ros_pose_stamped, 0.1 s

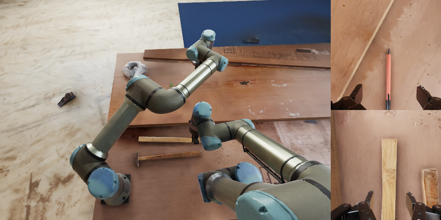R 247 -123 30, 0 0 -100, -100 6 0, 56. L 720 -229 37, 0 -1 -100, 88 47 0, 88. Camera -123 43 962, 52 -1 -86, -4 -100 -1
right_pose: {position: {x: 0.2466, y: -0.1225, z: 0.0297}, orientation: {x: 0.687, y: -0.726, z: 0.000, w: 0.001}}
right_gripper: {position: 0.0564}
left_pose: {position: {x: 0.7197, y: -0.2292, z: 0.0369}, orientation: {x: 0.513, y: 0.858, z: -0.003, w: 0.001}}
left_gripper: {position: 0.0876}

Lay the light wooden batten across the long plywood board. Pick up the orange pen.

right_pose: {position: {x: 0.2467, y: -0.1225, z: 0.0255}, orientation: {x: 0.687, y: -0.727, z: 0.000, w: 0.001}}
left_pose: {position: {x: 0.7198, y: -0.2284, z: 0.0319}, orientation: {x: 0.514, y: 0.858, z: -0.003, w: 0.000}}
left_gripper: {position: 0.0476}
